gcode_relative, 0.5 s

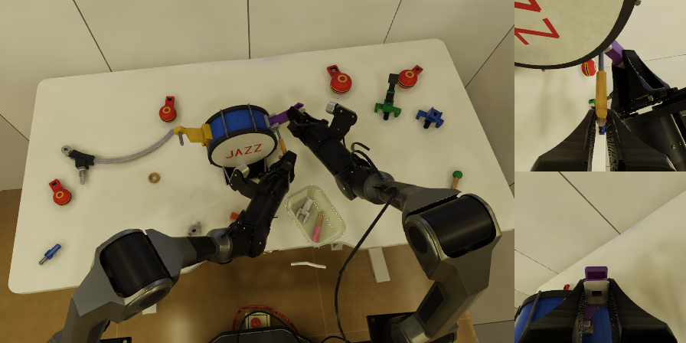R 471 -135 148, 88 40 -25, 14 -71 -69, 20. L 372 -109 124, 85 -49 -17, 5 -26 97, 10. Camera -7 -15 868, 43 -3 -90, -7 -100 -1

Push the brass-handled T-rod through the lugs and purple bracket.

T1 G91 G1 X-0.7 Y1.3 Z-0.9 A-0.4 B0.2 C0.6 S0.0
T2 G91 G1 X10.8 Y1.1 Z-0.2 A0.0 B0.0 C0.0 S0.0
